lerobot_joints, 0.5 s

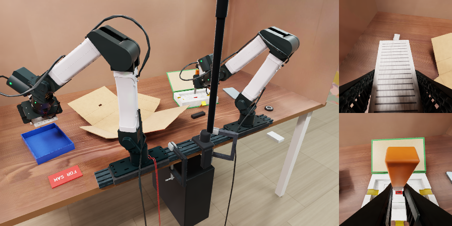R joints 22 66 19 15 26 18, 318 -205 109, 86 -14 -49, -18 -98 -3, 19. L joints 52 88 54 -15 28 31, 296 518 134, 72 18 -68, 22 -97 -2, 77. Camera -592 453 565, 76 -42 -49, -48 -88 0
{"right_j1.pos": 21.7, "right_j2.pos": 65.9, "right_j3.pos": 18.7, "right_j4.pos": 14.6, "right_j5.pos": 25.9, "right_j6.pos": 18.0, "right_grip.pos": 21, "left_j1.pos": 52.3, "left_j2.pos": 87.9, "left_j3.pos": 53.8, "left_j4.pos": -15.2, "left_j5.pos": 27.5, "left_j6.pos": 31.2, "left_grip.pos": 87}

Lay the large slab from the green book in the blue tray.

{"right_j1.pos": 21.8, "right_j2.pos": 66.7, "right_j3.pos": 17.0, "right_j4.pos": 15.3, "right_j5.pos": 26.7, "right_j6.pos": 16.7, "right_grip.pos": 0, "left_j1.pos": 53.1, "left_j2.pos": 92.1, "left_j3.pos": 48.7, "left_j4.pos": -9.4, "left_j5.pos": 26.4, "left_j6.pos": 30.8, "left_grip.pos": 40}
